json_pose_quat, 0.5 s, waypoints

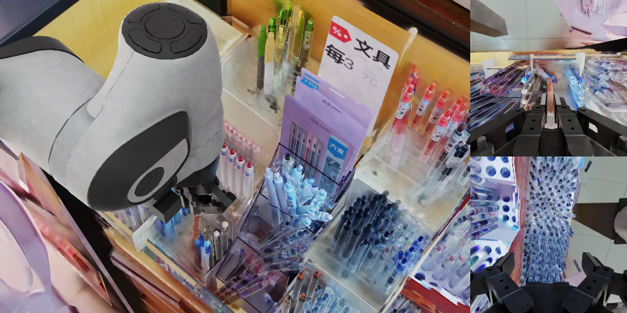R 324 -236 294, -3 2 -100, -100 3 4, 85. L 365 194 199, -1 0 -100, 17 98 0, 8. Camera 115 -21 914, 41 25 -88, 50 -86 -1
{"right": {"position": [0.324, -0.236, 0.294], "rotation": [0.006, 0.695, -0.719, -0.018], "gripper": 0.085}, "left": {"position": [0.365, 0.194, 0.199], "rotation": [0.004, -0.087, -0.996, 0.002], "gripper": 0.008}}

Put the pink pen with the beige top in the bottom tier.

{"left": {"position": [0.368, 0.194, 0.173], "rotation": [0.002, -0.088, -0.996, 0.001], "gripper": 0.000}}
